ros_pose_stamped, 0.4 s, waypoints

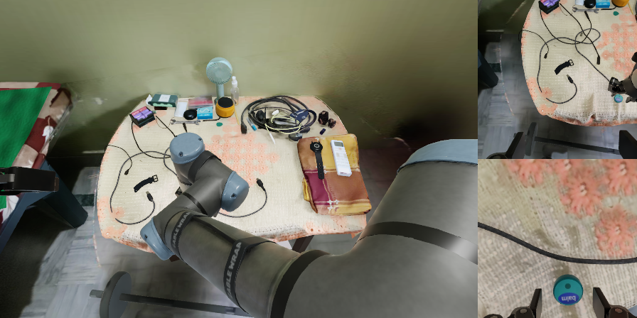R 514 91 31, 0 0 -100, -44 -90 0, 52. L 374 310 421, 48 -2 -88, 0 -100 2, 88. Camera 146 -4 762, 62 -3 -79, -4 -100 0
right_pose: {position: {x: 0.5141, y: 0.0908, z: 0.0310}, orientation: {x: -0.975, y: 0.224, z: 0.002, w: 0.000}}
right_gripper: {position: 0.0523}
left_pose: {position: {x: 0.3736, y: 0.3099, z: 0.4214}, orientation: {x: 0.969, y: 0.004, z: 0.248, w: 0.010}}
left_gripper: {position: 0.0876}

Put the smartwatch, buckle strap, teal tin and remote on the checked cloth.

right_pose: {position: {x: 0.5142, y: 0.0897, z: 0.0152}, orientation: {x: -0.975, y: 0.224, z: 0.004, w: -0.001}}
